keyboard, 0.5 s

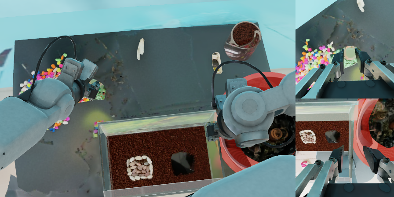R 182 1113 174, 1 100 -4, 99 0 12, 40. L -154 1223 350, 19 91 38, 89 0 -45, 21. Camera 1338, 0 97 24, 100 0 0

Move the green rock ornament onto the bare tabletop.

L> a35 r2 s46 q3 x21
